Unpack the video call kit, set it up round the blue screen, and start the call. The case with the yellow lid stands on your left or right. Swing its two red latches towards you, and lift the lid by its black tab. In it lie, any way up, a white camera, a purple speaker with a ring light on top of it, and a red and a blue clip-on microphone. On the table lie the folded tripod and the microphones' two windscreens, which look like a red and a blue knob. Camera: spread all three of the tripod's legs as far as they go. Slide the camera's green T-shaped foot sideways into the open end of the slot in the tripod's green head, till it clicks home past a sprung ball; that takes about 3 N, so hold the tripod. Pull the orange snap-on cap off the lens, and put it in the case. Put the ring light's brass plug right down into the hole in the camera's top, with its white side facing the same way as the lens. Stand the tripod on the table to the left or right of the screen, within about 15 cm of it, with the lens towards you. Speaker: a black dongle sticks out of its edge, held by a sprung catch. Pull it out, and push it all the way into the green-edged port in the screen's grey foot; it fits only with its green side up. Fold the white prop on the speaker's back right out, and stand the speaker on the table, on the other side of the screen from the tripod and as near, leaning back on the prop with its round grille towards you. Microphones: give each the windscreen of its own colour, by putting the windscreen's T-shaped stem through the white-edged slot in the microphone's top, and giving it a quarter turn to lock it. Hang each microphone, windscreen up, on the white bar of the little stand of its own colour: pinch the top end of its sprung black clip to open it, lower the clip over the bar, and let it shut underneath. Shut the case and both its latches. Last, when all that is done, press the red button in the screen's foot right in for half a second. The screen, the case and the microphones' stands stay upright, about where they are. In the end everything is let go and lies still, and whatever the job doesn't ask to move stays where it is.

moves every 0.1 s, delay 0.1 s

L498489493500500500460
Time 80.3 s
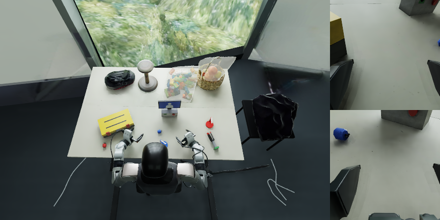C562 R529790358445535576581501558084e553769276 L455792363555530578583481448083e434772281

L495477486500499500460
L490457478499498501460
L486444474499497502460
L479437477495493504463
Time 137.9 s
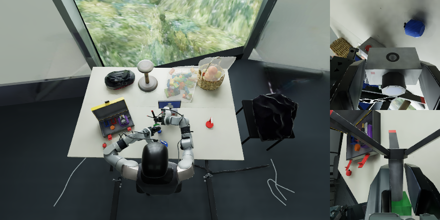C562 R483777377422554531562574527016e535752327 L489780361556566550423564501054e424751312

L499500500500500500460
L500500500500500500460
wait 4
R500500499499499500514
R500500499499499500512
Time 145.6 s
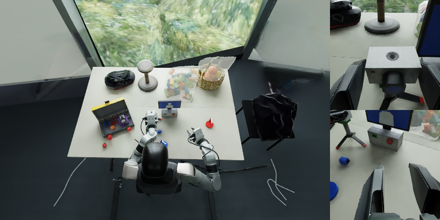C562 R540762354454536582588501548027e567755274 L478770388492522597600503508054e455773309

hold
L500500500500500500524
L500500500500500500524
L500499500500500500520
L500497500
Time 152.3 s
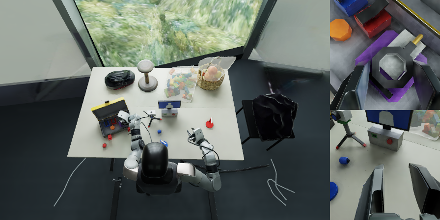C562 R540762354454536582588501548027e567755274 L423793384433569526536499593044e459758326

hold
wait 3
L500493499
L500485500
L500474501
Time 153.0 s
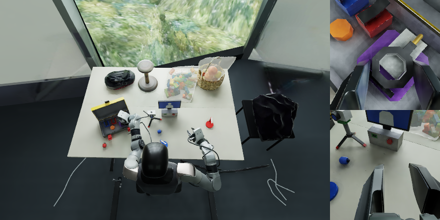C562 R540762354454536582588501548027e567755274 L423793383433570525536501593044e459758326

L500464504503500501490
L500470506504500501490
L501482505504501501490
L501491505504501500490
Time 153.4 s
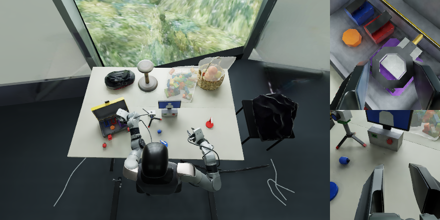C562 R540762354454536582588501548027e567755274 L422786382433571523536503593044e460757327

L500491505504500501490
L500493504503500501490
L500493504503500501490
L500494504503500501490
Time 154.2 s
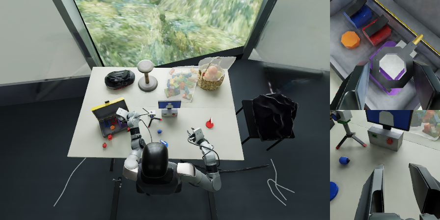C562 R540762354454536582588501548027e567755274 L423784383433570526536500593044e460756327

hold
hold
hold
R497500502 L500500500498509505490
R495500504 L500499501497518509490
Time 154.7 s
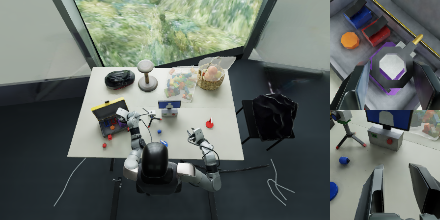C562 R540762354454536582588501548027e567755274 L423784384433569527537500593044e460757326

R490501507 L502494503497530517490
R487503509 L505488507498539523490
R483503510499499501500 L509482509499544527490
R483504510 L514478511500545528490
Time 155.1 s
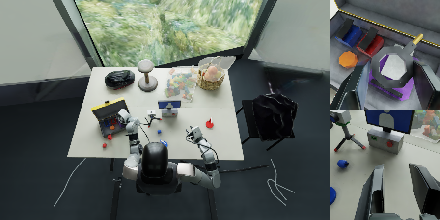C562 R537762357455535582588500548027e567756278 L422783384433556549566514574044e455765319

R483504510497498502500 L521477511502545528490
R483505511497498502500 L524478510503545527490
R482506512496498502500 L529476510505544527490
R481506512496498502500 L531473510508543527490
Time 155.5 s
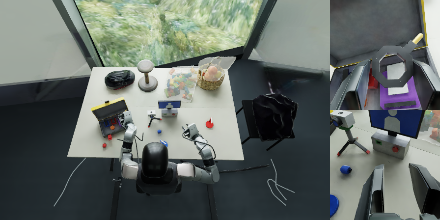C562 R531763362453536581587502550027e566757285 L427775388454534582585542531044e439768310

R480506513496497502500 L532469510511541528490
R479507513496497502500 L532465509513540528490
R477507515495496503500 L536461507515538530490
R475507517494496503500 L537460505516536531490
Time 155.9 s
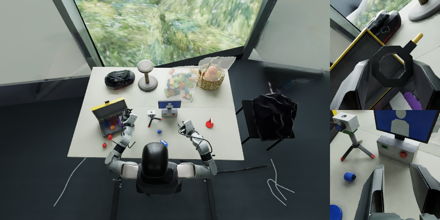C562 R525764367449537578585505553027e565758293 L439765391494514599572569495044e425760304

R473507519493495503500 L541461503515533534490
R470508519492494504500 L544460502516531537490
R469508521491492505500 L546467498513526541490
R468508522491492505500 L545475495511522544490
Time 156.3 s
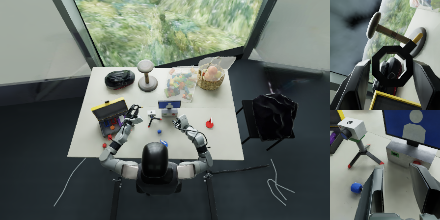C562 R515765374442540572581513557027e560758305 L457753391534503594532594485044e420750306

R468508523490491505500 L541484494507517547490
R468508523489490505500 L537491494504514549490
R469507523489489506500 L528499497500511549490
R470506522489489506500 L520504500498510549490
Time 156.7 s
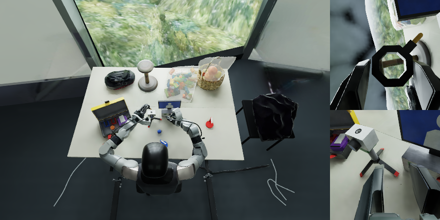C562 R503768382431543559572527564027e553755317 L474749388551523583472595491044e421741313

R475505519491491505500 L510506504496509540490
R480504515493493504500 L501507508496506532490
R488501509496496502500 L495503508497502517490
R494498504 L494496507500499506490
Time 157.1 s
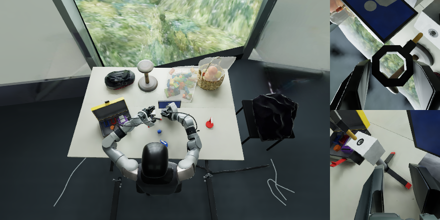C562 R495770388424544547563539567027e545749325 L481753387545551573429570495044e426734321

R496494501 L493491506502498499490
R494492501503498501500 L496487506503498497490
R494492501503498501500 L496486506503498497490
R494492501503498501500 L496486507503497497490
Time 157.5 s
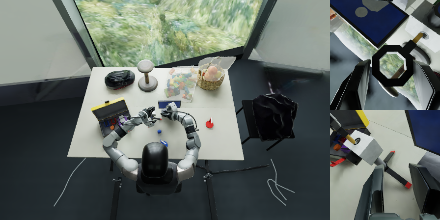C562 R495771389423545546563541566027e544748326 L480755387543555572425566494044e427733322

R495494501 L497488506503498497490
R497495501 L498492504502499498490
R498497500 L499495502
L500498500
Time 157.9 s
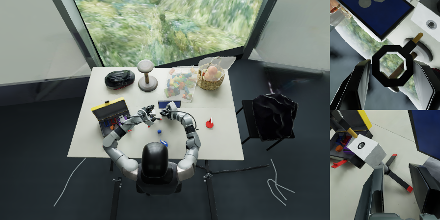C562 R494770389422544545562540568027e544748326 L480752389543552574427568494044e427733322

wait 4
L499507499498499500490
L498513498496499500490
L498512498496499499490
L500508498
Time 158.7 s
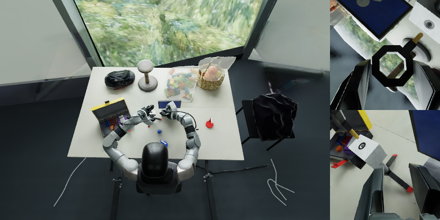C562 R494769389422544546562539568027e544748326 L479753389542553574427568493044e427733321

L501505498
L502504498
L502504498
L501504499
L501504499
L501502499
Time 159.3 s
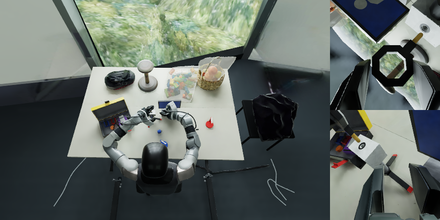C562 R494769389422544545562539568027e544748326 L479754388542554573428568491044e427734321

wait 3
L500501500
L501503499501500501490
L501503499
L500502500
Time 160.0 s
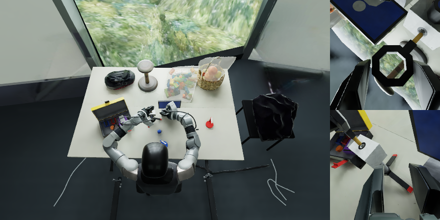C562 R494769389422544545562539568027e544748326 L479756388542554573428569491044e427734321

L500502501
L500503501
L500505501
L499506501
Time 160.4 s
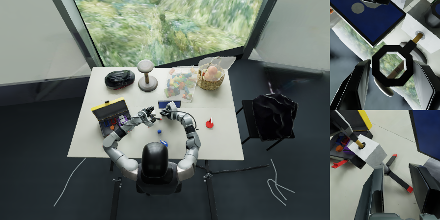C562 R494769389422544545562539568027e544748326 L479757388542554573428569491044e427735321

L500505500
L500504500
L500506500
L500504501
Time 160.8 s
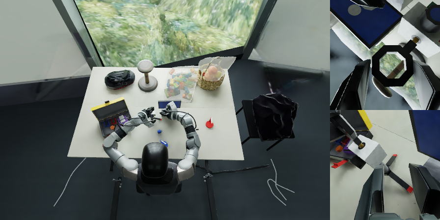C562 R494769389422544545562539568027e544748326 L479759388542554573428569491044e427736321

L500504501
L500505501
L500504501
L499504500
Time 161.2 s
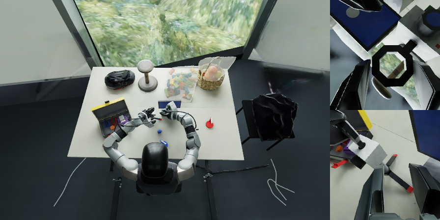C562 R494769389422544545562539568027e544748326 L479760388543553573428569491044e427736321

L499504500
L499503499
L499504499
L499504499
L499503499
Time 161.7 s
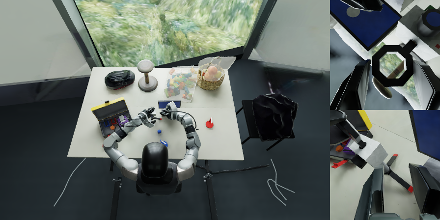C562 R494769389422544545562539568027e544748326 L479760388543553574428569492044e427737321

L499503499
L499503499
L500500500
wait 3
L501496499
L501491500
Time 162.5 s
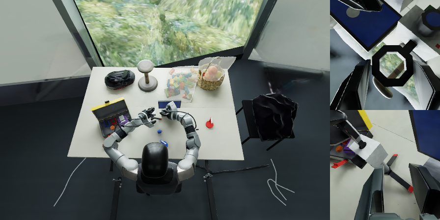C562 R494769389422544545562539568027e544748326 L479760388542553574428568492044e427737321

L501487500
L500482501
L500474502502500497490
L500467503503500497490
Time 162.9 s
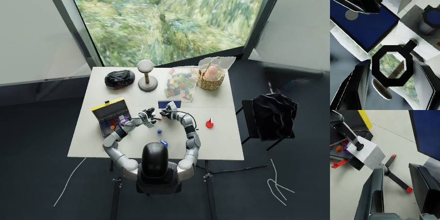C562 R494769389422544545562539568027e544748326 L479759387541556572426566491044e427735321

L501474503503499497490
L501483502503499497490
L501488502503499497490
L501489502503500497490
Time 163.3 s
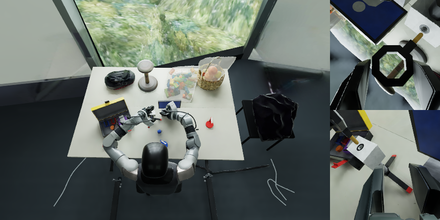C562 R494769389422544545562539568027e544748326 L479754388541556572426567491044e427733322

L501490502502500498490
L501490502502500498490
L501492502
L501494502
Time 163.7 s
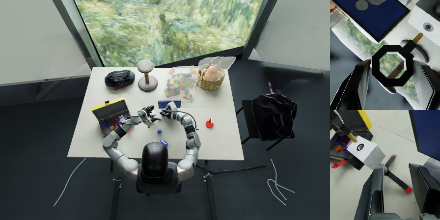C562 R494769389422544545562539568027e544748326 L479753388542555573427567491044e427733322

L500496501
L500497501
hold
hold
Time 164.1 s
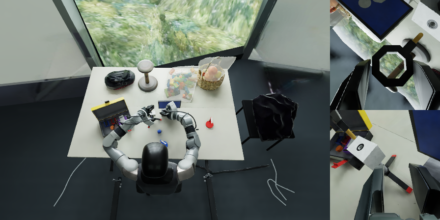C562 R494769389422544545562539568027e544748326 L479752388542554573427568492044e427733322

hold
hold
R502495490508494498531 L505500490501507501490
R504489480517487497531 L509499480502514502490
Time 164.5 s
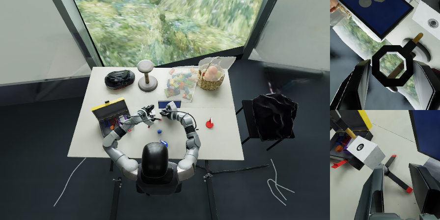C562 R494769389422543545562539569033e545748325 L479752388542553573427568493044e427732321

R505482465531477495519 L516500464502525503490
R504477455541470494500 L522504452502533504490
R503476448546466493500 L524508446502538505490
R502476446547465493500 L525511444502539505490
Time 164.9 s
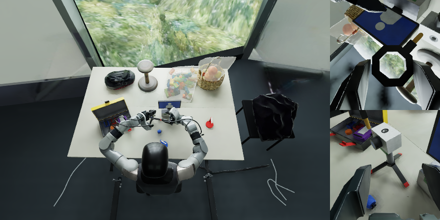C562 R498765377414534538543507590058e555752318 L484750377560552560427566517044e423730318

R504481446548465493500 L522516445503538506490
R507485446548465493500 L521518445503537507490
R509489447548466493500 L519522445503537507490
R511493448548467493500 L518525446503537507490
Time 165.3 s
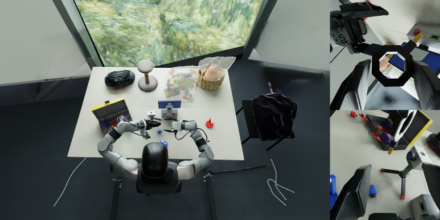C562 R499759358405527516502453588058e562753309 L492754358579554530439561551044e422730316

R510497456540472494500 L515524454502531506490
R509501465533477495500 L511523463501525505490
R507502481518488497500 L505515479500514503490
R505502492508496498500 L501510491500506502490
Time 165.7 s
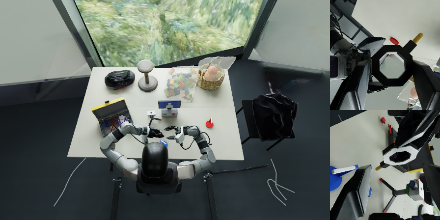C562 R501758344405531498473420554058e563754305 L498760343582557502459556572044e424732319

R503501499 L499506497
R502501500 L499505497
R502501501 L499504497
R502501501 L499504498
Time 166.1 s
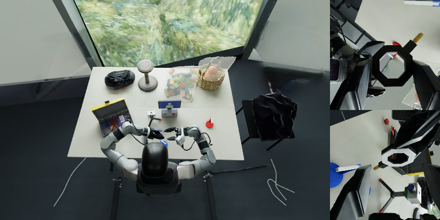C562 R502758342405532497471418550058e564754305 L498761342581558500461555574044e425732319

R502501501 L499503499
L499502500
L500502500
hold
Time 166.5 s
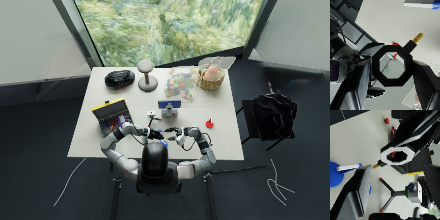C562 R502758342405532497471419550058e564754305 L498761341581558500461555573044e425733319

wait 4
R490502498
R481504497
R476508497
R477509497
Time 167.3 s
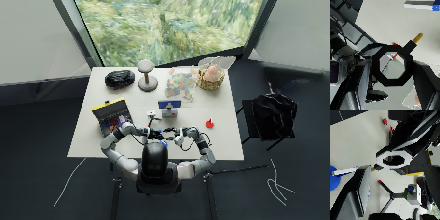C562 R499758342405531498472418551058e563755305 L498762341581558499461555573044e425733319

R485506499
R493504499
R497502499
R498501499
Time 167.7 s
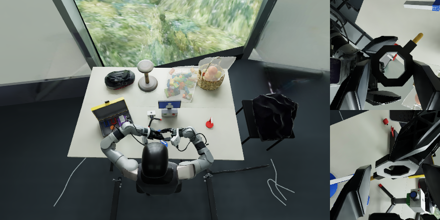C562 R495760342405532498472419551058e561756306 L498762341581558499461555573044e425733319

R498501499
R498501499
R498500499
hold
hold
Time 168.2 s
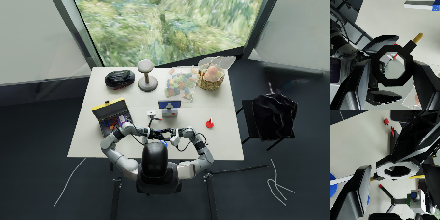C562 R494760342405532498471419551058e561757306 L498762341581558499461555573044e425733319

hold
hold
R500500500500500501460
R500500500500500501460
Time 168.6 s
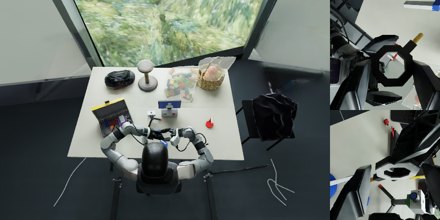C562 R494760342405532498471419551051e561757306 L498762341581558499461555573044e425733319

R500500500500500501460
R500501500500500500460
R501501500500500500460
R501501500500500500460
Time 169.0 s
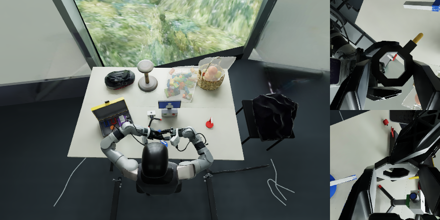C562 R494760342405532498472419550044e561757306 L498762341581558499461555573044e425733319

R500500500
R500500500
hold
hold
L500499500500500500514
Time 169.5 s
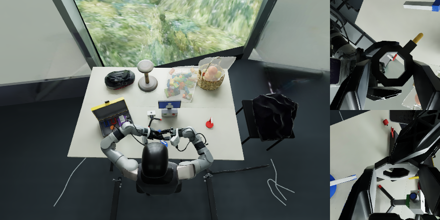C562 R494760342405531497472418550044e561757306 L498762341581559499461555573044e425733319

L500499499500500500512
L500499500500500500510
hold
hold
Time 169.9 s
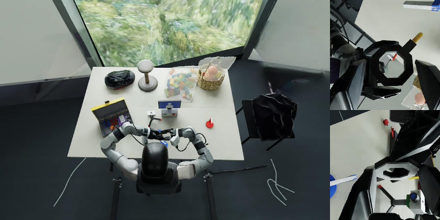C562 R494760342405532497472418550044e561757306 L498762341581558500460555573055e425733319

hold
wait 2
L494496499
L487492499
L480485499
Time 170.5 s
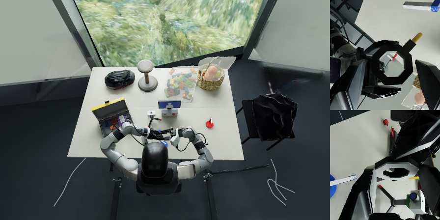C562 R494760342405532497472418550044e561757306 L497761341581559500460555573055e424732318

L476481499
L483487500
L492495500
L498499501
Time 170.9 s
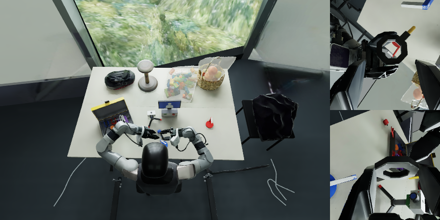C562 R494760342405532497472418550044e561757306 L490756341581558499461556573055e421728315

L498500502
L498500502
L499500502
L499500502
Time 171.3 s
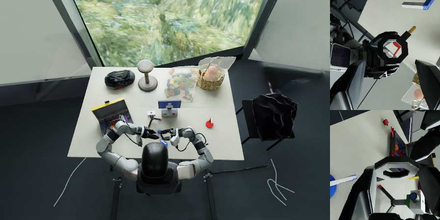C562 R494760342405532497472418550044e561757306 L490756341581558499461556573055e421728315

hold
hold
hold
hold
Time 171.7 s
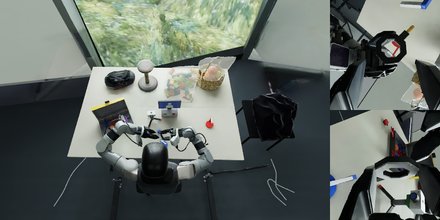C562 R494760342405532497472418550044e561757306 L490756341581558499460556573055e421728315

R503487508496504507490 L498502502499499499500
R507474516493509515490 L496504505
R510455530486519527490 L492507510498498497500
R512446539481526535490 L489509513497497496500
R511444543476530538490 L487511515494495493500
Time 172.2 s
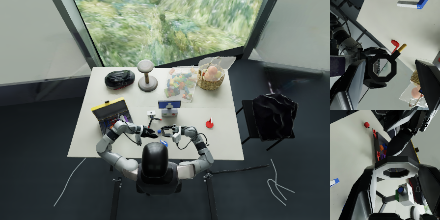C562 R496751348401512509496421561044e561757305 L488757343582557500461558572055e421730314

R509446543475531538490 L487511517493494491500
R506453543472532533490 L486512518491492488500
R505459543469533530490 L485512519489491486500
R501471541465535522490 L484513520485488482500
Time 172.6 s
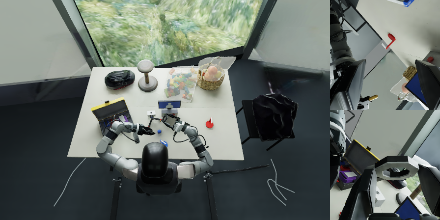C562 R500733364415479548552453571044e560758304 L483761349589547501463569562055e420734313

R497480539462535515490 L483513521482486479500
R491498535460535502490 L481514522477482474500
R487513533458535492490 L480514524474479470500
R485530528463533479490e431459551 L480512524471476465500
